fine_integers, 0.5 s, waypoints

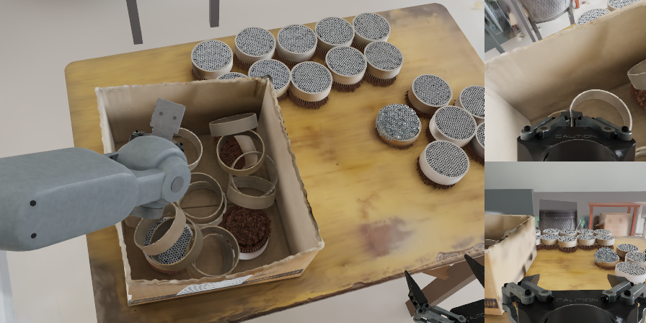R 420 -334 163, 93 25 -28, 26 -97 1, 101. L 687 113 76, 66 9 -75, -14 -96 -24, 4. Camera 169 3 870, 51 -5 -86, -1 -100 6
42018,-33392,16284,-23753,-3181,-17892,10100,68693,11335,7616,-27603,3306,-10210,400

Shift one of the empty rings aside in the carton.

42018,-33392,16284,-23753,-3181,-17892,10100,68752,11458,6040,-27542,3266,-10272,0
